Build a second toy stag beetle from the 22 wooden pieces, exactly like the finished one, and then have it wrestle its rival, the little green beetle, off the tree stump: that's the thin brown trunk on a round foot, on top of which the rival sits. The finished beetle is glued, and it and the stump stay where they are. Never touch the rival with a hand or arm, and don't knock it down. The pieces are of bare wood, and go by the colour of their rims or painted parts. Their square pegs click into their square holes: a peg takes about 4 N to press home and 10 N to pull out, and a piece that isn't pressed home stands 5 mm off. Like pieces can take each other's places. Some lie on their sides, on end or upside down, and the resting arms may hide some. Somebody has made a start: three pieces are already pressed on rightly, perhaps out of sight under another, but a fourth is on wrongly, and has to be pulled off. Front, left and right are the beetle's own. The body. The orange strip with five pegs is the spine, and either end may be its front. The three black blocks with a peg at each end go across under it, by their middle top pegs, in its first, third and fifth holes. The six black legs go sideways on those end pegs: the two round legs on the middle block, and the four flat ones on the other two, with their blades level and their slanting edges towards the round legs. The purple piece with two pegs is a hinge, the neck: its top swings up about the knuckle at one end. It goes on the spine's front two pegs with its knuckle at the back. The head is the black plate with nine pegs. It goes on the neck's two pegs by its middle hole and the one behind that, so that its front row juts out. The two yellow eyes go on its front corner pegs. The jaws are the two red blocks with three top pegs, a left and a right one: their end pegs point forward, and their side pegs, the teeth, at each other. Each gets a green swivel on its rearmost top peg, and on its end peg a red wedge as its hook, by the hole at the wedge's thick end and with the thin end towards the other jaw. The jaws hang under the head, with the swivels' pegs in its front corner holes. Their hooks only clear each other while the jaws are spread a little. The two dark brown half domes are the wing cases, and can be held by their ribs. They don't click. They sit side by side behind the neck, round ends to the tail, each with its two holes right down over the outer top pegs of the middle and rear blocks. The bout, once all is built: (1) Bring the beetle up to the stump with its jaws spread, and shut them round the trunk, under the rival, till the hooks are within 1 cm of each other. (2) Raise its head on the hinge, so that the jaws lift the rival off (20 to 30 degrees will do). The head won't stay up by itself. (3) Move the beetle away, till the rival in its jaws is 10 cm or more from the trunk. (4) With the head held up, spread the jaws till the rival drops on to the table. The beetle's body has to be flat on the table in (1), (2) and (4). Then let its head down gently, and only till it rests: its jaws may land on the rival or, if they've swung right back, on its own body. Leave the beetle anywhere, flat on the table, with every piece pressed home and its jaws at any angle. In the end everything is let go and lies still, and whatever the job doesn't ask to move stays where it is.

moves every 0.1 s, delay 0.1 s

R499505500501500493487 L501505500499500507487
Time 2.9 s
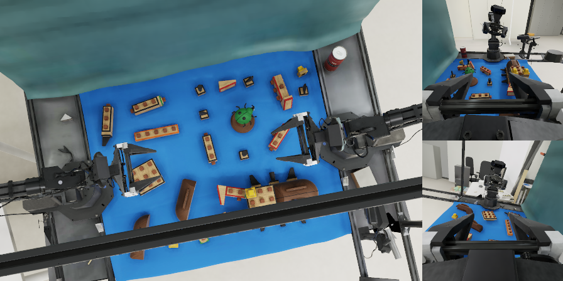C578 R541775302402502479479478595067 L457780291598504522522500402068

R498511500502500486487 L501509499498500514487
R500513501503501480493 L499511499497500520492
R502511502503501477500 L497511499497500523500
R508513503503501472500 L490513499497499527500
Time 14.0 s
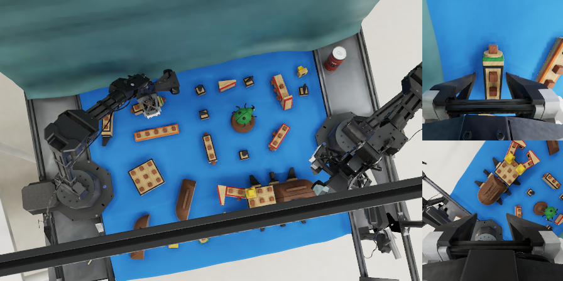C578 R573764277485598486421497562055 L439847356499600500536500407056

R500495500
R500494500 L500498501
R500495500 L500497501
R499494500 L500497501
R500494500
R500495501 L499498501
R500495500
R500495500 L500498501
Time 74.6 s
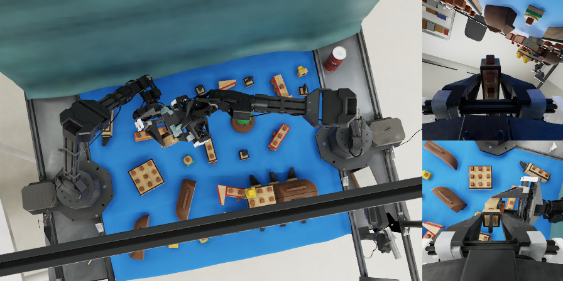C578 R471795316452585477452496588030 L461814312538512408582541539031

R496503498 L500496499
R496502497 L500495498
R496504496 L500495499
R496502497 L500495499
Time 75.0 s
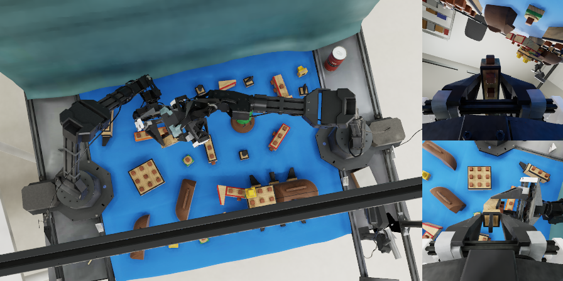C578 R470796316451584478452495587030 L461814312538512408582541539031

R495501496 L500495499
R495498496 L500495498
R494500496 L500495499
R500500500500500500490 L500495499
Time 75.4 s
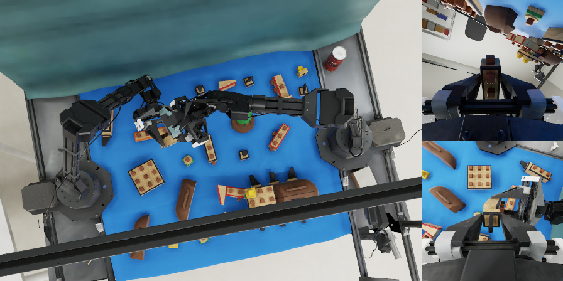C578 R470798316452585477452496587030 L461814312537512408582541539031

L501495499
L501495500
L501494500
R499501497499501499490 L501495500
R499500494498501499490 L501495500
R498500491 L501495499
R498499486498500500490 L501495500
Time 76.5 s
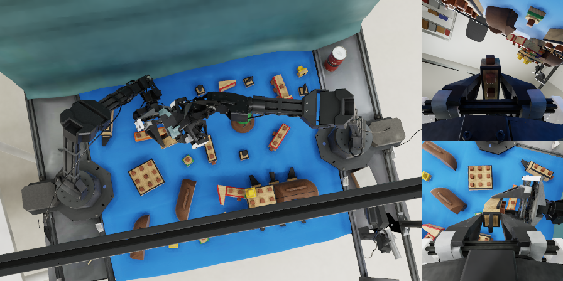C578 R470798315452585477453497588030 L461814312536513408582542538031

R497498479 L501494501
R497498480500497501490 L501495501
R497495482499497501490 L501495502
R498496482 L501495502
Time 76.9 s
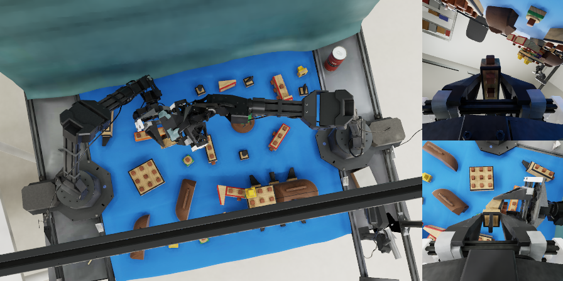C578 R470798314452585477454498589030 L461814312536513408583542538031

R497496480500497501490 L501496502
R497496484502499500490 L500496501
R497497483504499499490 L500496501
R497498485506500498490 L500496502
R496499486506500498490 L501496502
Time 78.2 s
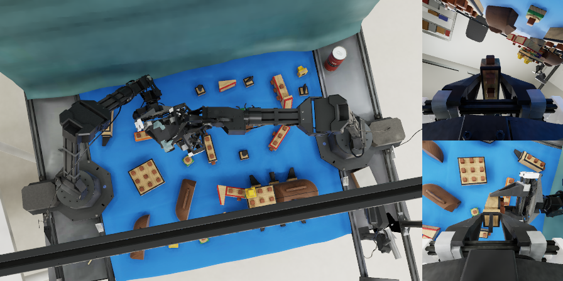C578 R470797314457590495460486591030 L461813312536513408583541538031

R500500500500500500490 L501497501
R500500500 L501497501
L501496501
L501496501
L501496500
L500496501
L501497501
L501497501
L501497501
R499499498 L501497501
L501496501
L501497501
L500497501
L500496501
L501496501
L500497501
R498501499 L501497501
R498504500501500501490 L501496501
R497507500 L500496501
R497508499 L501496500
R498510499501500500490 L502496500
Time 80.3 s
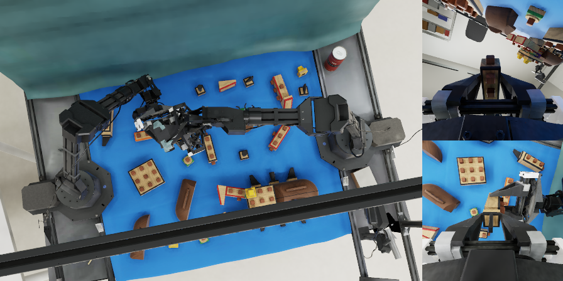C578 R469797314457590496460485591030 L461813312537513408582541539031

R501513498501500500490 L502496499
R502515497502501500490 L502496500
R503517497 L502496498
R503519497 L502495498
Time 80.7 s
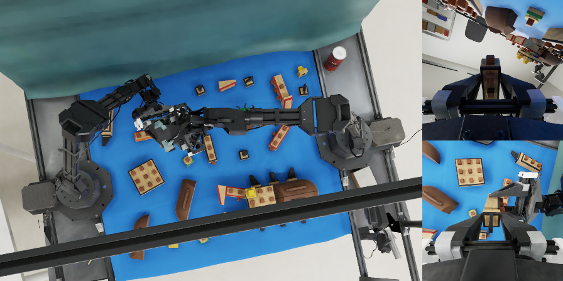C578 R469798314454589497462483591030 L461814312537513408582542539031

R502519497 L502496498
R501521496500500497490 L502495498
R501523497500501496490 L502495499
R501524497500501495490 L502494498
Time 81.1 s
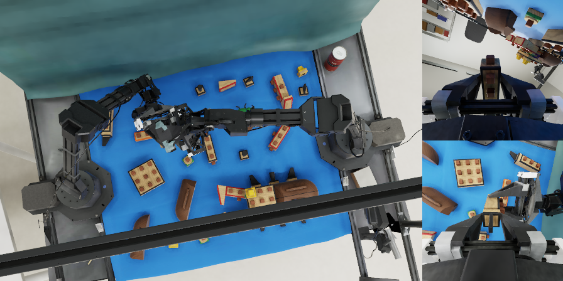C578 R469799314453588498463483591030 L460814313537514408582542539031

R502526495500501495490 L503495498
R501527496500501495490 L503494498
R501528495501500495490 L502495499
R502530497501500494490 L503494498499499497490
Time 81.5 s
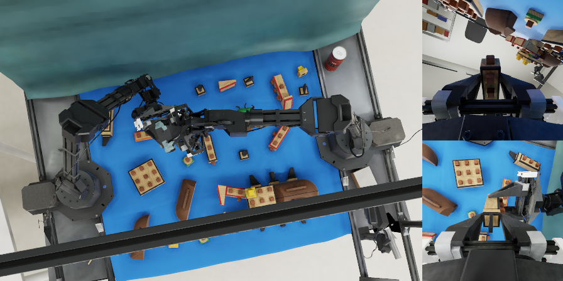C578 R468799314453588498464483592030 L460814313537514408582542539031

R503532497501500494490 L504494499499499497490
R503531496500499494490 L503493499499499497490
R500500500500500500490 L504493499499499497490
R500500500 L504493499499500497490
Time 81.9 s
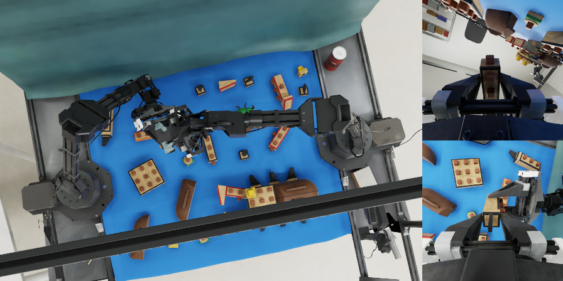C578 R468801314453588499464482592031 L460815312537515408581543539031

R501504499 L504493498499499496490
R500504499 L503493499499500497490
R499504500 L502493499499500497490
R500501500 L503493499499500497490
R500500499 L503493499499500497490
R500499501 L503494499499500497490
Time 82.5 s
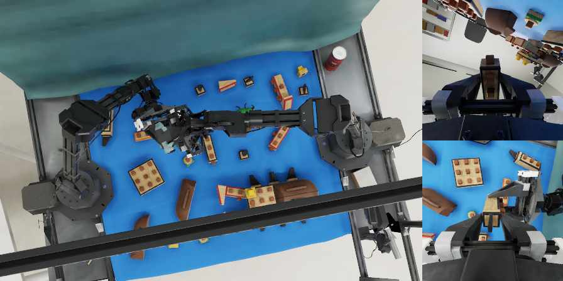C578 R468801314453588499464483592030 L460814312537514408582543539031

R499495501500500501490 L503494499499500497490
R500495502 L502494498
R500493503 L501494499
R500490504500500501490 L502495499
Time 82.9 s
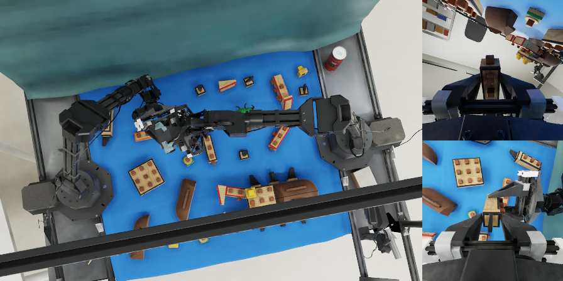C578 R469800314454589498464483592030 L461814312537513408582542539031

R500487503 L501495499
R499486502500500503490 L501496500
R499485502500500503490 L500497500
R500483501500500504490 L500497500
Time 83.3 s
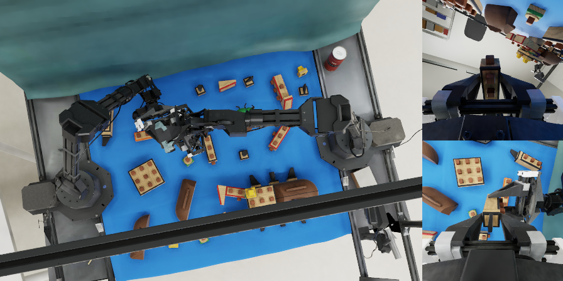C578 R469799314454589498464484592030 L461813312538512408582542539031

R500481503500500504490 L500498500
R500478503500500504490
R501477502500500504490
R500477503500501504490
R500476503500501504490
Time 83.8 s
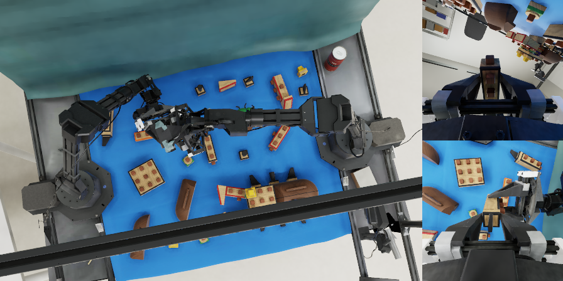C578 R469799314454589497463484592030 L462812312538512408582541539031

R500473504500500505490
R501474504500500505490 L498502500
R500474504500501505490 L498502500
R500474505500501505490 L498502500
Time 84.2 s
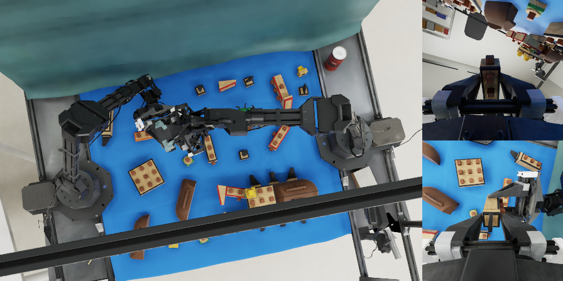C578 R469798314454589497463484592030 L462812312538512408583540539031

R500475505500501505490 L498502499
R500475504500501505490 L498502500
R501476504500501505490 L498502501
R500475504500501505490 L498503500
R500475503500501505490 L499503501
R500474505500501505490 L498503499
R500486503500500503490 L499502500
R499499500500500501490 L499502500499500500490
L499502500
R500497500 L499503500
R500497502500501500525 L499503500
R500497501500500500525 L499502500
R500498501500500500521 L500503500
R499495502 L500503501
R499498501 L501503500
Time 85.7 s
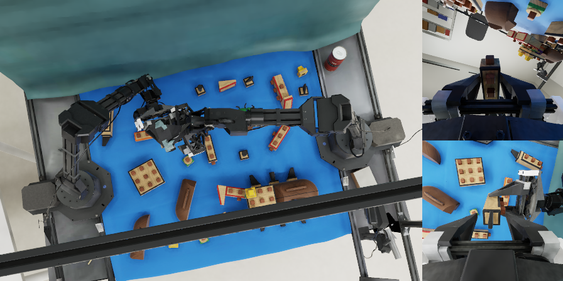C578 R470798314455589497463485592054 L461812312537512408584539539031

R499496502 L501502500
R499496503 L501502500
R499498502 L501503501
R499497502 L501502500
R499497502 L501502500
R499496502 L501502501
R499496500 L501502501
R499497501 L501502500
R499496501
R499496502 L501503500
R503486501 L488495495501499501490
R508474501 L476487490502500501490
R516463507500502502500 L463480482510502502490
R521455516499505503500 L456478475516505503490
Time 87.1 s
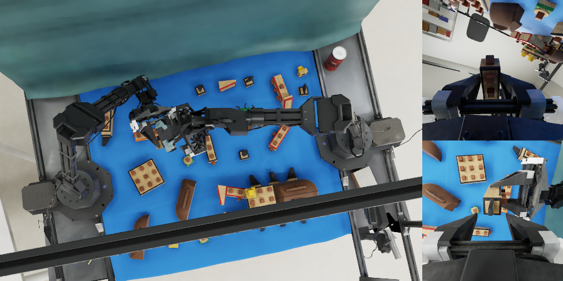C578 R472795314457590497463486592054 L454808309536516408584538539031

R528467538498513500500 L453483471527509505490
R534488556496521496500 L452489473534510507490
R541503568495526494475 L456494481539510507490
R545506570495528494475 L462497489541509506490
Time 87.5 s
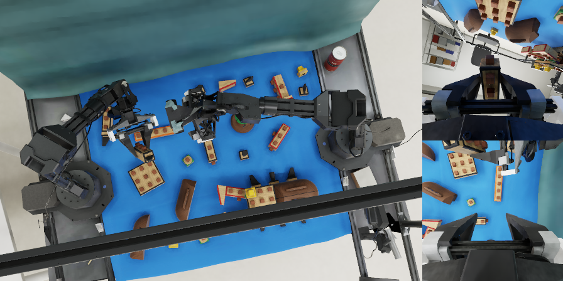C578 R481789326459591500477489597049 L440802300525546415587528541031

R551508565495528495485 L467497499542508505490
R554510561495528494500 L471495505543507504490
R558512555495529494500 L474491513543505503490
R561513552495529494500 L477488520544504501490
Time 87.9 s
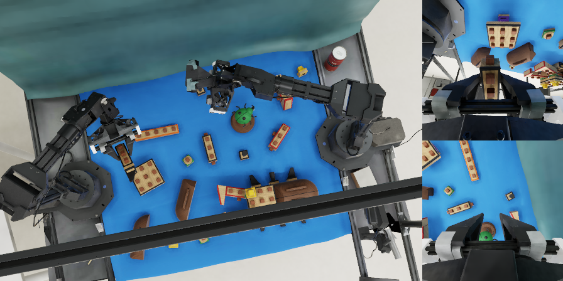C578 R497793349468594507511496599030 L428799299516584449590509543031

R566515547494530494500 L481483526542502500490
R568516543494530494500 L484480531541501499490
R571519537494530494500 L491477536536500498490
R573520532494531494500 L498474539533499497490
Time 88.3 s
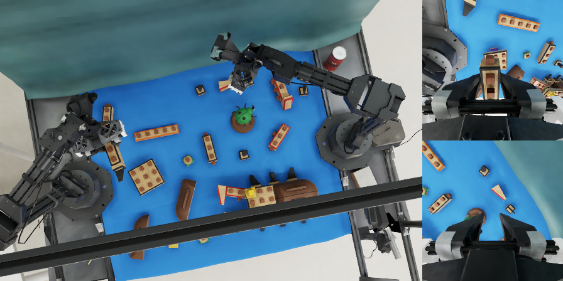C578 R519799365478597510545502589030 L420792306516599497591486538031

R575523525494531494500 L508477541526500497490
R576525519493532494500 L516480541520500497490
R577527512493533494500 L520489536511500498490
R577528506493533494500 L521497531506500500490
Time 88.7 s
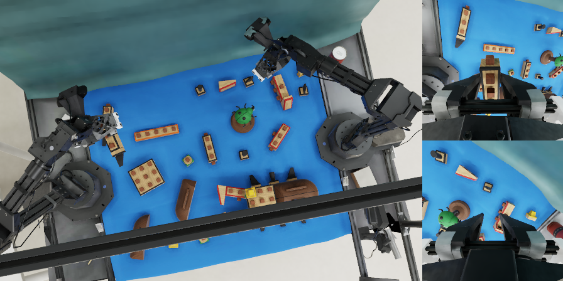C578 R545806374488599508576504565030 L421785317520595525590472533031

R575530498493532494500 L516500521
R572532493492532494500 L510501513
R562536488493527494500 L507500509
R552540486493524494500 L506501508
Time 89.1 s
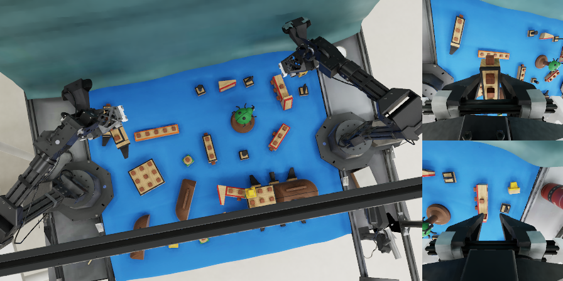C578 R570816374495600503595503530030 L424784322520594528590471532031

R530544490496514496500 L506500508
R514546495497506498500 L506500508
R506542497498501498500 L506501508
R505538497498500498500 L506500508
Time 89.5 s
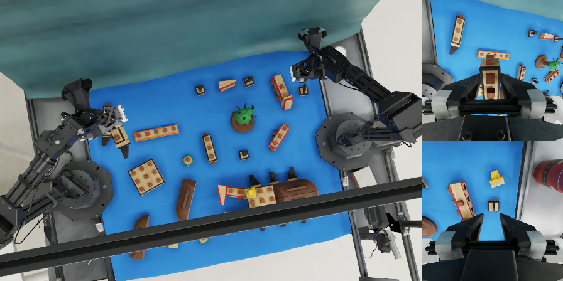C578 R579828372498600501599502514030 L424784322520594528590471532031

R505525496497500498500 L506501507
R504515496497500498500 L507501508
R504509497498500498500 L506501508
R505508496498500498500 L506501508
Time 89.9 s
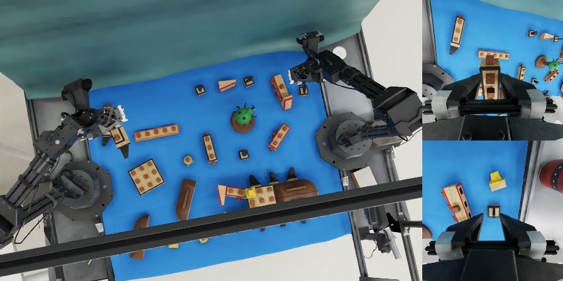C578 R578834372497600501599502514030 L424784322520594529590471532031

R505507496497500498500 L507500508
R504506497498500498500 L506501508
R505507496497500497500 L505501508
R505507496497500497500 L506501507
R504506497498500498500 L506501508
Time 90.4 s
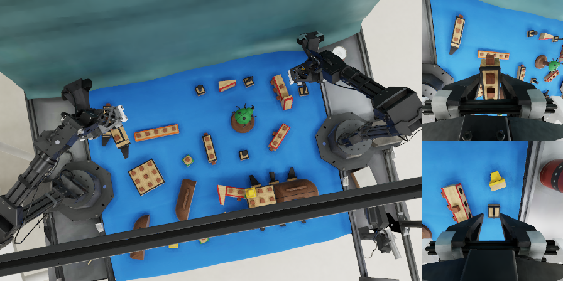C578 R579835372497600501599502514030 L424784322520594529590471532031

R504507497498500498500 L506501508
R504507497498500498500 L506501508
R504506496497500498500 L506500508
R504506496497500498500 L506501508
R504507496497500498500 L506501508
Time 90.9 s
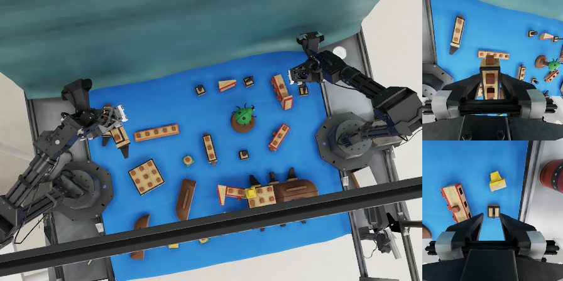C578 R579835372497600501599502514030 L424784322520594529590471532031

R505507497498500498500 L506502508
R504506497498500498500 L506501507
R504506497498500498500 L506501507
R504506497498500498500 L506501508
R505507497497500497500 L506502507
R505507496497500497500 L506502507
R504506497498500498500 L506501508
R504507497498500498500 L506502507
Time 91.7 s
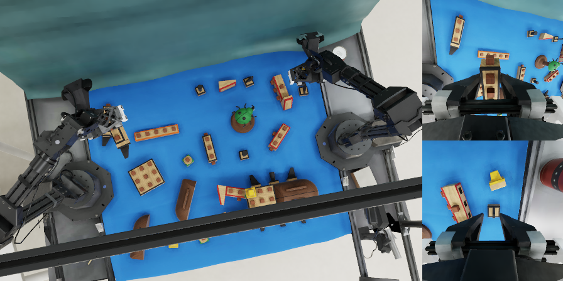C578 R579835372498600500599502514030 L424784322520594529590471532031

R504506497 L506501507
R504506497498500498500 L506501508
R504506497498500498500 L506501508
R505507494497500497500 L505501508
R506508491496500496500 L506501508
R507509489496500496500 L506501508
R506508488496500496500 L506501507
R505510491497500497500 L506501507
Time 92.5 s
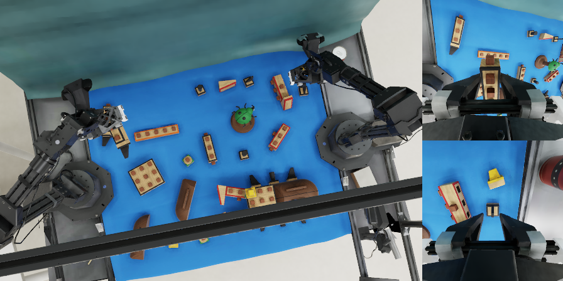C578 R579835371499600499599501514030 L424784322520594529590471532031

R503512494497500497500 L506502507
R503512496 L506501508
R503514496498500498500 L506501508
R503515496 L506501508
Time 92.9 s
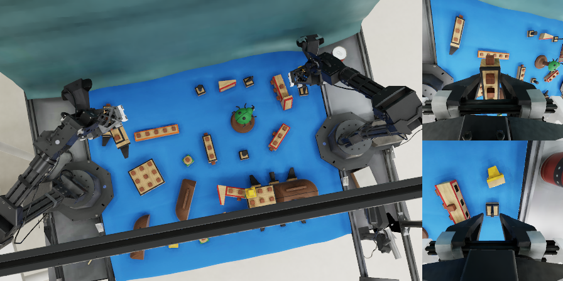C578 R579837370499600499599501514030 L424784322520594529590471532031

R504514495497500498500 L506500508
R504514494497499497500 L506500507
R504515495497500498500 L506501507
R503513495498500498500 L506502508
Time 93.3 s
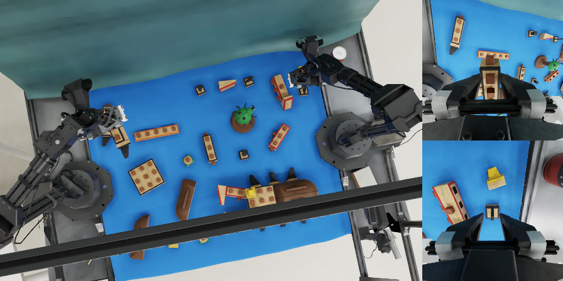C578 R579839370499600499599501513030 L424784322520594529590471532031

R503513495498500498500 L505500507
R504514495497500498500 L505501508
R504513494497499498500 L506502507
R504514495497499498500 L506501508
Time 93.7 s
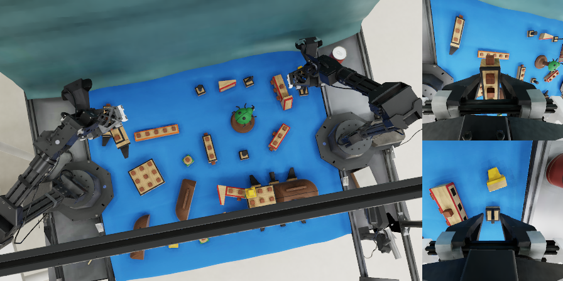C578 R579842370499600499599501513030 L424784322520594529590471532031

R504514495498499498500 L506502507
R505514493497499497500 L506500508
R504511494497499498500 L506502508
R504511493497500497500 L506501507
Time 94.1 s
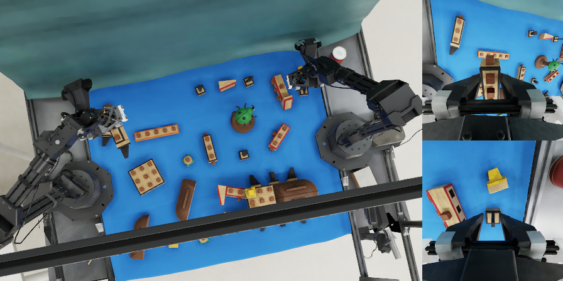C578 R579844370499600499599501513030 L424784322520594529590471532031

R504509495498499498500 L506501508
R504509494497499498500 L506501507
R504508494497500498500 L506500508
R505507494497500497500 L506502507
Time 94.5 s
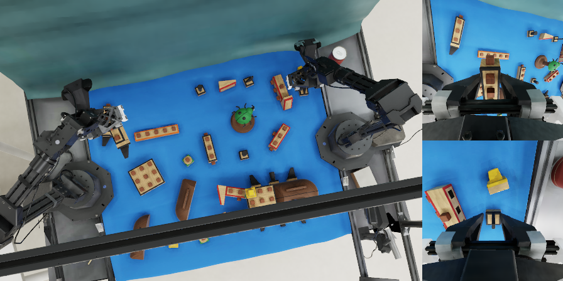C578 R579845370499600499599501513030 L424784322520594529590471532031

R505507494497499497500 L505502507
R504507494497499498500 L506502507
R505507494497500498500 L506501508
R505507494497499497500 L505502508
R504507495498500498500 L506501507
R505506494498500498500 L506501508
R504506494498499498500 L506501507
R504506494497499497500 L506502508
R504506494497499498500 L506502507
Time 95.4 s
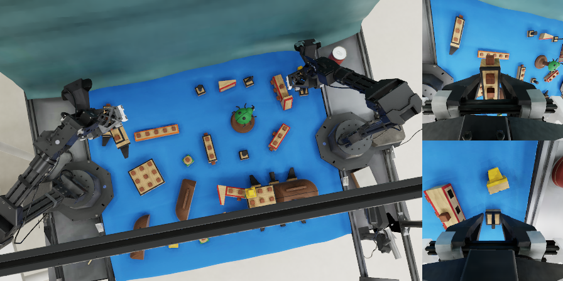C578 R579845370499600499599501513030 L424784322520594529590471532031

R504506495498499498500 L506501508
R503506495498500498500 L505502508
R504506495498500498500 L506501507
R504506494498499498500 L506501508
